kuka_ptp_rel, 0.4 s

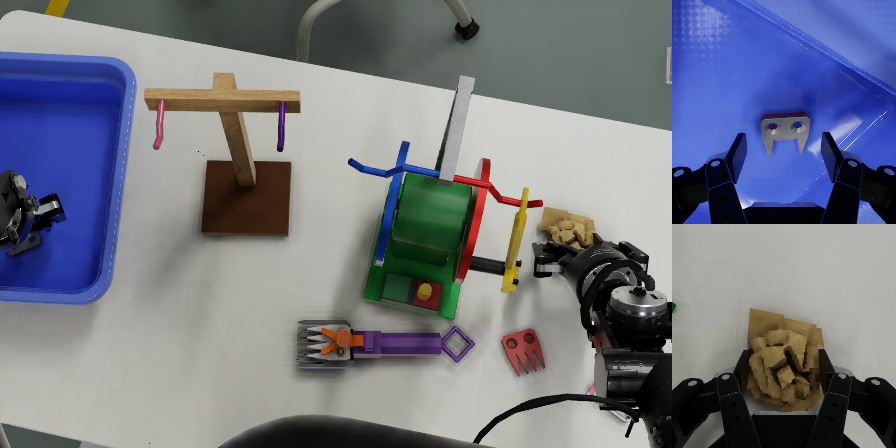R joints 42 2 44 14 46 -11 -4, 504 -185 26, 61 15 -78, 25 -97 1, 61. L joints -48 33 10 -31 45 -25 16, 328 539 27, 14 24 -96, -64 76 9, 70. Camera 78 32 1034, 35 9 -93, 25 -97 0

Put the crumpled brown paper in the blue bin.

R: PTP_REL {A1 -3.84, A2 -5.32, A3 0.96, A4 15.14, A5 0.92, A6 -6.95, A7 5.62}
R: GRIP(20.8)
L: PTP_REL {A1 -2.69, A2 5.63, A3 -0.46, A4 -9.08, A5 -0.64, A6 0.52, A7 4.38}
L: GRIP(83.9)
